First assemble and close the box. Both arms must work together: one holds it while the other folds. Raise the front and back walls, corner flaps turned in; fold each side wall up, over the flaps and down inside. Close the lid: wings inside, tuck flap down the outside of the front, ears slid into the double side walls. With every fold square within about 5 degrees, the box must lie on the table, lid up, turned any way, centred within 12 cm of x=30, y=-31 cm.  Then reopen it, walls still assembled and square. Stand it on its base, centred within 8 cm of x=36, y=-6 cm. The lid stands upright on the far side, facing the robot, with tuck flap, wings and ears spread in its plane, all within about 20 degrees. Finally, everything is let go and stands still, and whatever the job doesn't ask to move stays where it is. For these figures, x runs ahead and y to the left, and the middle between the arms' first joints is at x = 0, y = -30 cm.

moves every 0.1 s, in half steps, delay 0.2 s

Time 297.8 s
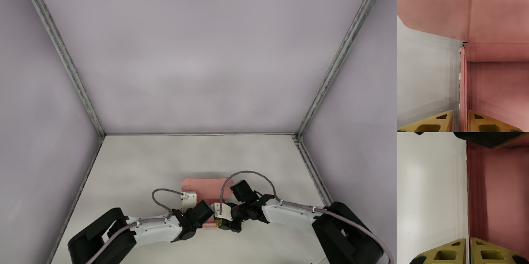C547 R517708324437577498500502600001 L489711337499579561600499502009

hold
hold
hold
hold
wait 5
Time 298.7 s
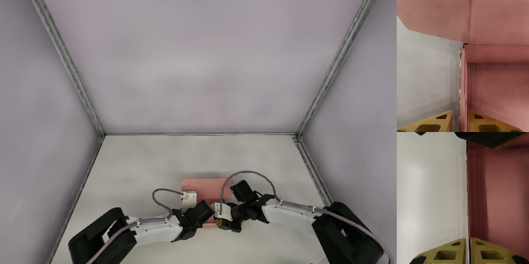C547 R517708324437577498500502600001 L488711337499579561600500502009

hold
hold
hold
hold
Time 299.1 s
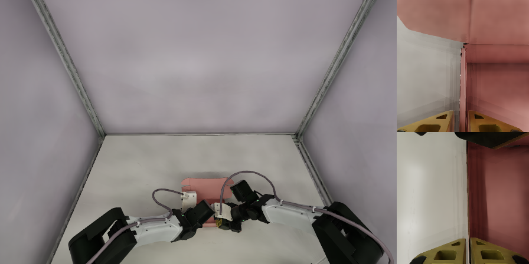C547 R517708324437577498500502600001 L488712337499579561600500502009

hold
L501494497500500500508
L502486499500500500508
L502470499500500500505
L506452501
L508444502
L506438501504502495500
